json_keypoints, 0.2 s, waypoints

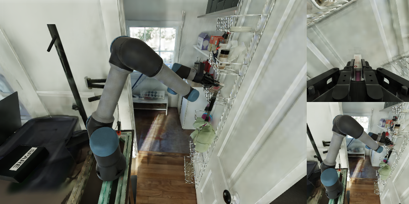R 643 330 328, 94 -20 -28, -31 -85 -42, 13. Camera 186 -380 650, 6 84 -54, 100 -6 2
{"arm": {"points": [530.2, 354.2, 361.7, 648.0, 344.2, 335.2, 637.8, 316.1, 321.3]}}

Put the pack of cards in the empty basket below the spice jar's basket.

{"arm": {"points": [530.5, 354.6, 362.3, 646.6, 340.2, 333.1, 639.2, 320.1, 323.4]}}
